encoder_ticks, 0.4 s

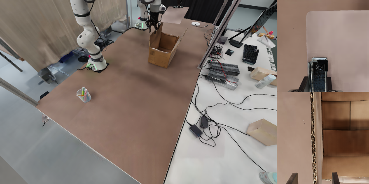R joints 12 5 31 -106 -2 110 -48, 435 -145 322, -1 1 -100, 100 2 -1, 50. L joints -13 2 -17 -96 12 99 -32, 532 301 421, 10 14 -98, 2 -99 -14, 26. Camera 846 -1152 849, -29 50 -82, 87 49 -1
2180,2104,2396,837,2025,3304,1503,50,1905,2073,1852,951,2187,3171,1689,26

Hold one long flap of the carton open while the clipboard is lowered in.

2179,2099,2393,793,2013,3347,1507,50,1905,2073,1852,951,2187,3171,1689,0
